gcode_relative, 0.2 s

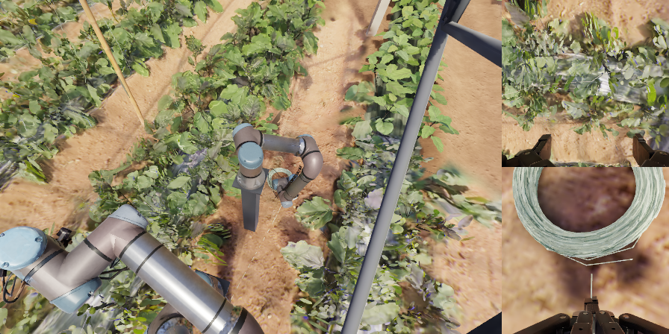R -188 -612 144, 13 -6 -99, -95 -31 -11, 1. L 366 362 1214, 46 -1 -89, -1 100 -1, 88. Camera -215 348 1941, 17 -52 -83, -95 -32 0

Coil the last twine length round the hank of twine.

T1 G91 G1 X18.5 Y-35.8 Z6.5 A-0.1 B2.2 C2.6 S0.2
